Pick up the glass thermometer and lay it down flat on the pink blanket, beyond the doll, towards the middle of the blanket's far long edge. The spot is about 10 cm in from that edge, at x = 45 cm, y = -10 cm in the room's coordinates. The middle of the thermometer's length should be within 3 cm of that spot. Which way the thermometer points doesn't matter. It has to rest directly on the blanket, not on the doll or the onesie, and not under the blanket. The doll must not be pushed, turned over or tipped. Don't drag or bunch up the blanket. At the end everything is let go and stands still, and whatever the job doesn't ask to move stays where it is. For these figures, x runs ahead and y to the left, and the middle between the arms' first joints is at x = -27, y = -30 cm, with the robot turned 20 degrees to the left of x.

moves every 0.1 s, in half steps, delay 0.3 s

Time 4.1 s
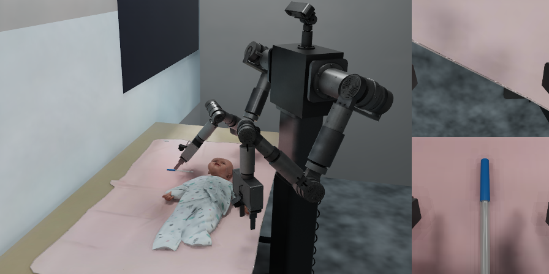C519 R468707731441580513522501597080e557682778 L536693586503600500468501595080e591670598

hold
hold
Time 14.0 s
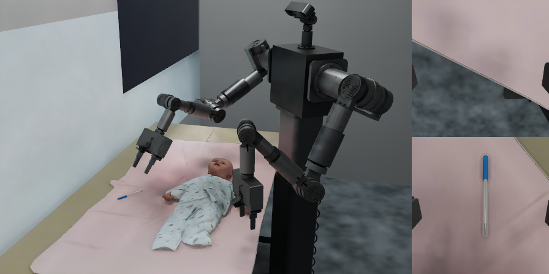C519 R433687678455580460434500575079e513654768 L536693586503600500468501595080e591670598

hold
hold
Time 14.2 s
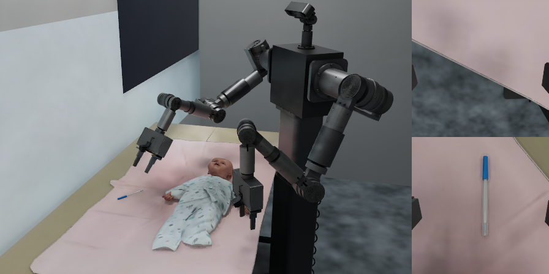C519 R433687678455580460434500575079e513655769 L536693586503600500468501595080e591670598

hold
hold
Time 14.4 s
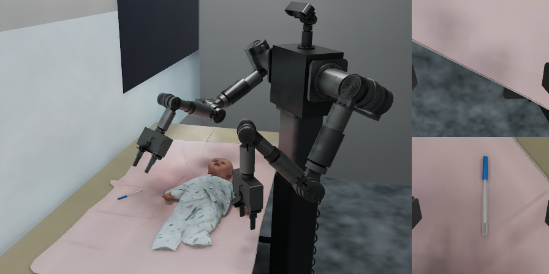C519 R433687679455580460434500575079e513655769 L536693586503600500468501595080e591670598

hold
hold
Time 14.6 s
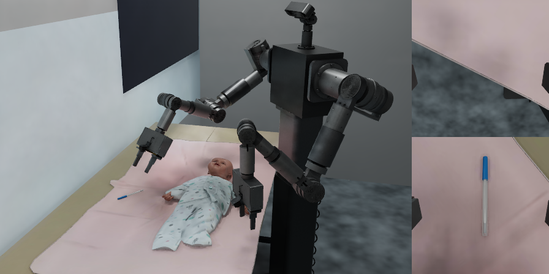C519 R433687679455580460434500575079e513655769 L536693586503600500468501595080e591670598

hold
hold
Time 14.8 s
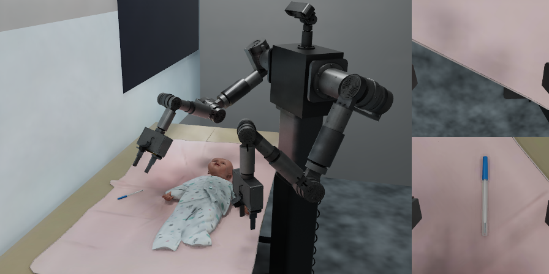C519 R433687679455580460434500575079e513655769 L536693586503600500468501595080e591670598

hold
hold
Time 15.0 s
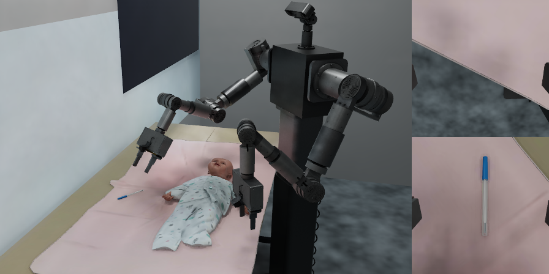C519 R433687679455580460434500575079e513655769 L536693586503600500468501595080e591670598

hold
hold
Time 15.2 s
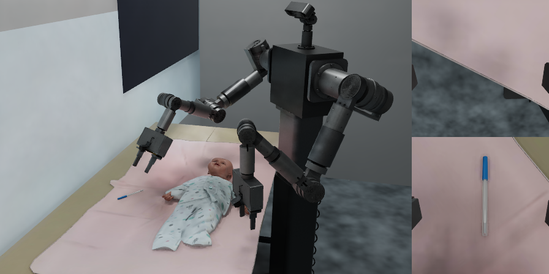C519 R433687679455580460434500575079e513655769 L536693586503600500468501595080e591670598

done
